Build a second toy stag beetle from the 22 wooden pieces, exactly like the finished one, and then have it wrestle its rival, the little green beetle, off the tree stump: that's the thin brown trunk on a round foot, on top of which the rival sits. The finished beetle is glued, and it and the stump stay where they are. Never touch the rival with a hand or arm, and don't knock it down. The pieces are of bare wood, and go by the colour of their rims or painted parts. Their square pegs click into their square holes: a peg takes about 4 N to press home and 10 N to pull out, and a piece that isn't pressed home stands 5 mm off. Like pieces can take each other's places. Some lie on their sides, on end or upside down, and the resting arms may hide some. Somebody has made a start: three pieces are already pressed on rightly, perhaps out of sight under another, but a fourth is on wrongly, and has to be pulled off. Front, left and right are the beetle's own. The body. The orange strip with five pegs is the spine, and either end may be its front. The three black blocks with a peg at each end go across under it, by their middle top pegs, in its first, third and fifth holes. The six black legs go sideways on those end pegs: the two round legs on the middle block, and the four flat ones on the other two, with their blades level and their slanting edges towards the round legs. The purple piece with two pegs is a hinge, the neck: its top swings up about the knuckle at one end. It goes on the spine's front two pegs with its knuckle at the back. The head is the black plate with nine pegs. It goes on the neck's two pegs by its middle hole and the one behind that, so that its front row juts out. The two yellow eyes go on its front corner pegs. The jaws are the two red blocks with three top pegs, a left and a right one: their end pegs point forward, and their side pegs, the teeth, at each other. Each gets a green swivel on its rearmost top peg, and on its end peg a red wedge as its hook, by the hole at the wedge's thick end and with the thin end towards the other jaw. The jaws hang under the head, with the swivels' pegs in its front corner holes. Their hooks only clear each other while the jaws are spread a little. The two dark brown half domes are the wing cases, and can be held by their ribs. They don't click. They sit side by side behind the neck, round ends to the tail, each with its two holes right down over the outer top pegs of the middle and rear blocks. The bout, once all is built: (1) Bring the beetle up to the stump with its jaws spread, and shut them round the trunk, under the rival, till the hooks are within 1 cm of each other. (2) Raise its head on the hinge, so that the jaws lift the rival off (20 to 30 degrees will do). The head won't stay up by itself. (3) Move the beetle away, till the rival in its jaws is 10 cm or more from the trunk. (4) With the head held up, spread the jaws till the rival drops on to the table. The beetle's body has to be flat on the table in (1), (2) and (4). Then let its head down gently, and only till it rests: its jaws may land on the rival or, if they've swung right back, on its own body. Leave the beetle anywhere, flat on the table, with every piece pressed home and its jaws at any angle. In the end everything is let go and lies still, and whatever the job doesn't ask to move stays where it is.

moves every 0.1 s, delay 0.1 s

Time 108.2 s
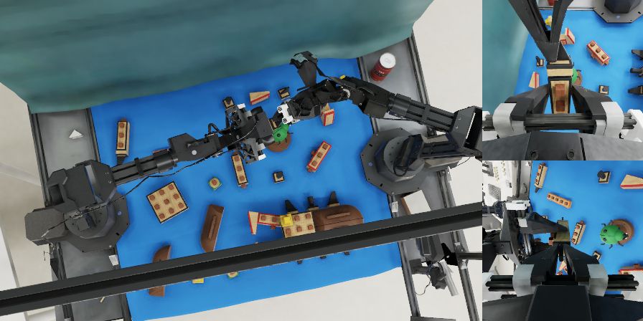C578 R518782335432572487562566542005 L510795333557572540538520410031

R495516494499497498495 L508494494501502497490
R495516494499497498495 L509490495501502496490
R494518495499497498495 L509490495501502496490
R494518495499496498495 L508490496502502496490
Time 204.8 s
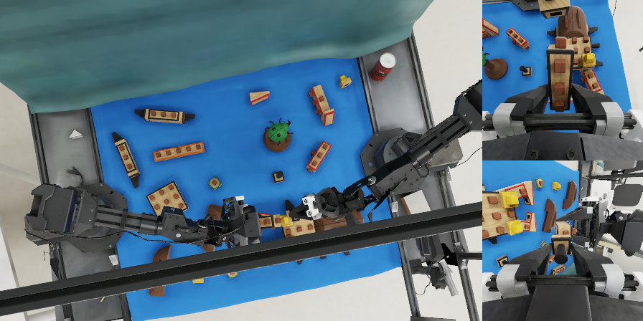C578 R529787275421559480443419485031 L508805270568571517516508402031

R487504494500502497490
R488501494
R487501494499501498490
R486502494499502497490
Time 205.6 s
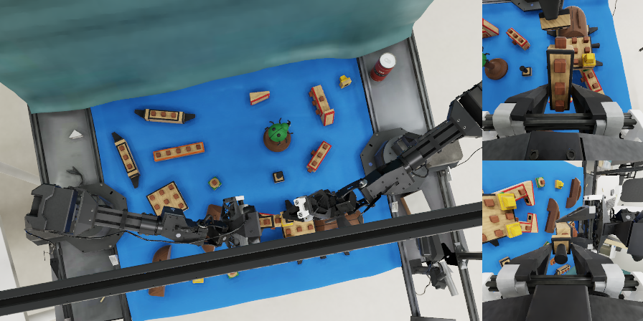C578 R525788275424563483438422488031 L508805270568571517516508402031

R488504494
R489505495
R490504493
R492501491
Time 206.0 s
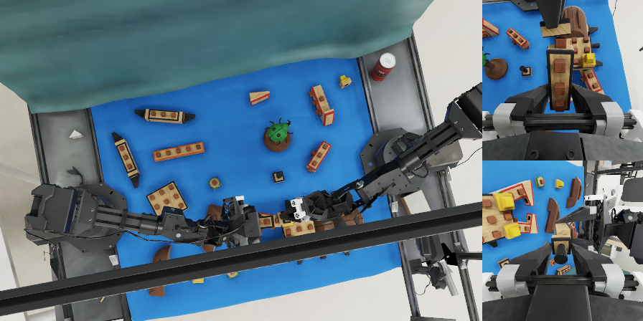C578 R524789274424563483438422488031 L508805270568571517516508402031

R492500489
R493499486
R493500486
R493500484
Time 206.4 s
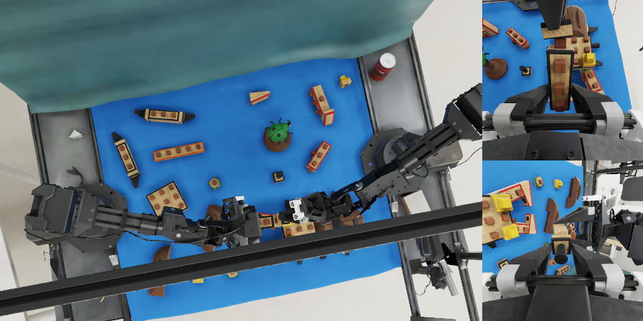C578 R523789273424563483438422488031 L508805270568571517516508402031

R493500484500499501490
R493498483
R494500484501500499490
R495501485502500497490 L500498502
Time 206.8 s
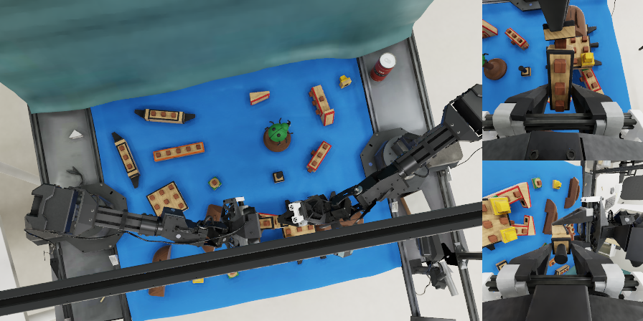C578 R522789272424563485438422489031 L508805270568571517515508402031

R495501487503501497490 L499500503
R494501487503501497490 L500500503
R494501488503501496490 L500499504
R494501489503502496490 L499499503
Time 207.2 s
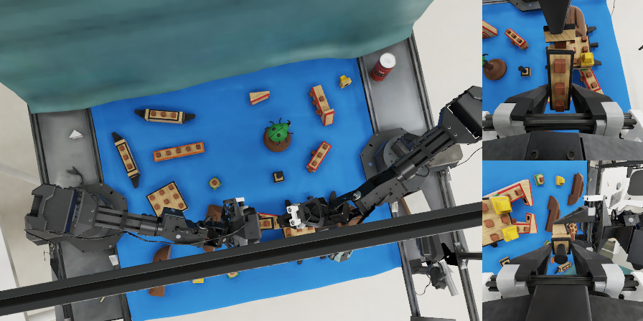C578 R522789272426566490435425488031 L508805269568571517515509402031

R494502490503502496490 L500499503
R494501491503502497490 L500499503
R494503492503502496490 L499499503
R494504494503502495490 L500498502
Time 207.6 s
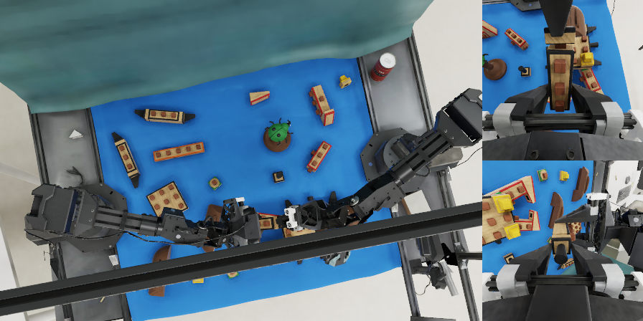C578 R522789271429570495431429488031 L508805270568571517515509402031

R493505494503501497490 L500499502
R493507496 L500499503
R493509498 L500499502
R493511499 L500499502
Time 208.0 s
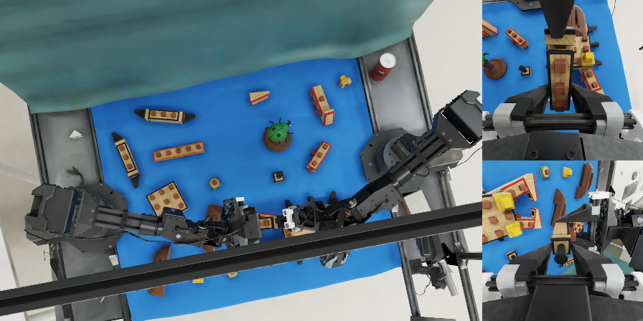C578 R522789272431572498429431488031 L508805270568571517515509402031

R494513498502499499490
R493514500 L500499503
R493517503503500498490 L500498504
R493515501502500498490 L501498503
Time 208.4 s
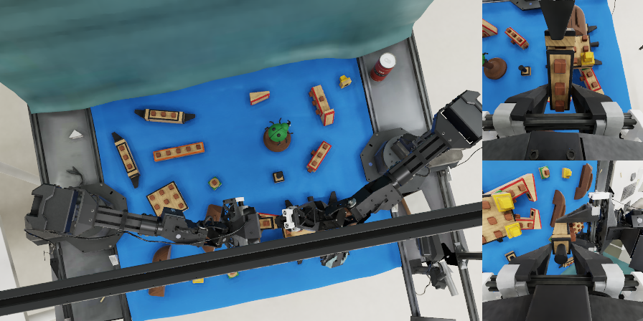C578 R521789272430572497429430488031 L508806270568572517516509402031

R493518503503500498490 L501498503
R492519505503501498490 L501498501
R492519504503501498490 L501497503
R491519504503501497490 L502497501
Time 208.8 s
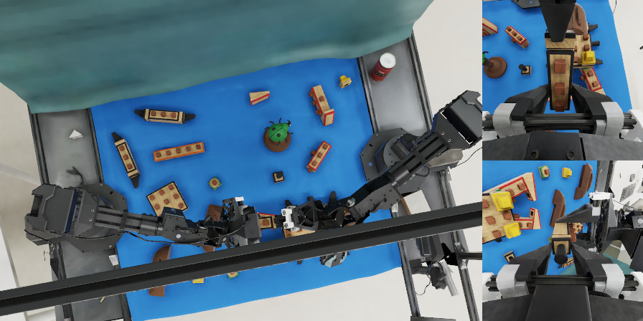C578 R521790272430571497430430487031 L507806270567572517516509402031

R492521504503501497490 L502497501
R492521504503501498490 L502496500
R491524505503502497490 L502495501
R492525505503502497490 L502494500
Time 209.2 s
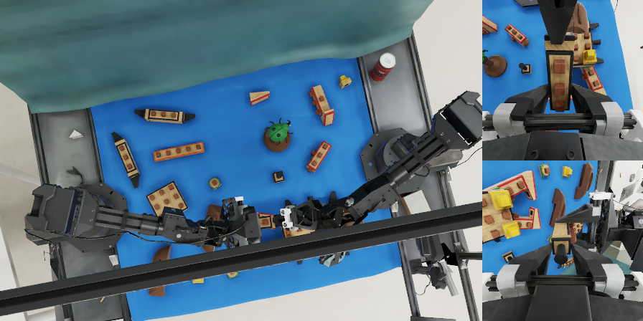C578 R520792272429571497430430486031 L507807270566573518516509402031

R500500500500500500490 L503493500
R500500500 L504491499500501497490
R499503500 L504491499
R497504499 L502494498
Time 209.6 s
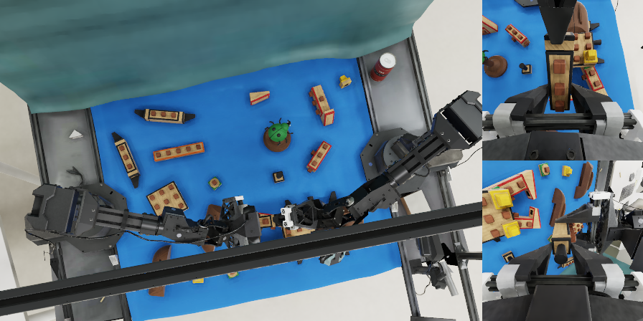C578 R520792273429570497431429486031 L507807271567572518516509402031

R497505500 L502493498
R497506500 L502492498
R497504499 L502493498
R498504497 L502493498
R498504497 L502494498
R498504496 L501494497
R498503496 L501495499
R498503496 L501494498
R499503494 L501496498
R499502494 L500496498
R499501493 L500496498
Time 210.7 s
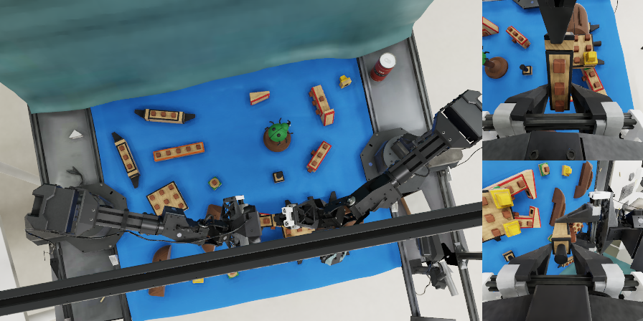C578 R521791273429570498431429486031 L508806271567572518516509402031

R500500500 L500497498
L500497497
L499498497
R499504499 L498500497
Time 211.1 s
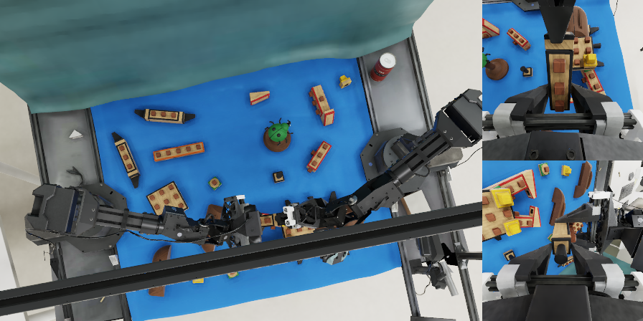C578 R521790273429570497431429487031 L509805271568571518516509402031

R498504499 L498500497
R499505499 L498501497
R498504499 L497499497
R499502498 L497500496
R499502499 L498500497
R499503498501500500490 L497500496
R499501498 L497500497
R500500498 L498499496
R500500498 L497502497
R500499498 L497500496
R501498496 L497501496
R501497497 L497502496
R500500500 L497502495
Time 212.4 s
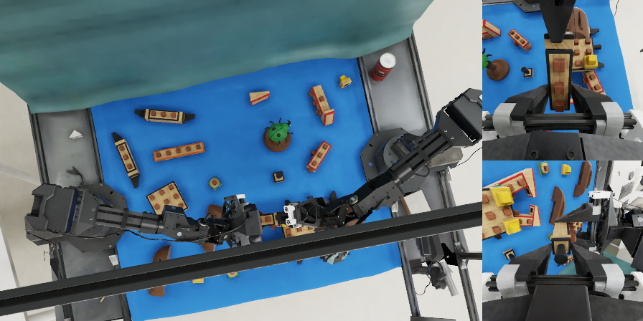C578 R522789274429570498431429487031 L509805272568571518517509402031

R500500500 L497501495
L496504496
R500501498 L496503495
R499503499 L495504495
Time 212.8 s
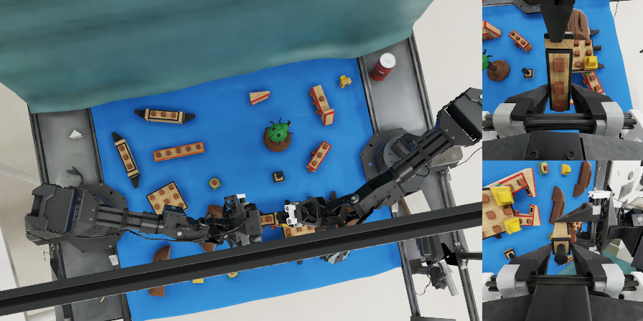C578 R522789274429570498431429487031 L509804272569570518517508402031

R500502499 L496504494
L497504497
L498505500501500501490
R499502498 L498504499
R499502499 L497505499
R499502498500501499525 L497506498
R499503499500501499525 L497506498
